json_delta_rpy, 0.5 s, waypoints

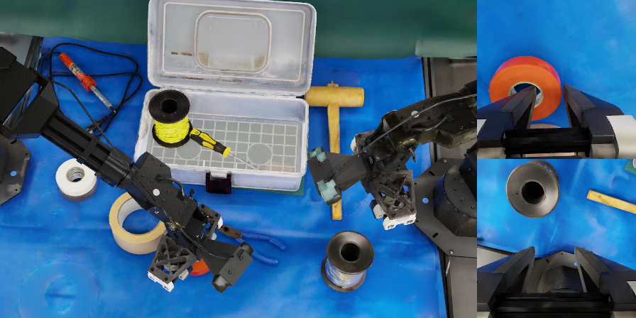R -91 -269 188, 1 0 -100, 94 34 1, 42. L -152 37 19, 1 1 -100, -87 50 -1, 24. Camera -643 -97 1200, 52 5 -85, 9 -100 0

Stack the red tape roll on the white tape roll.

{"right": {"grip": 0.68}, "left": {"position": {"x": 0.8, "y": 1.9, "z": 29.5}, "rotation": {"roll": 0.0, "pitch": 0.0, "yaw": -0.5}, "grip": 0.00}}
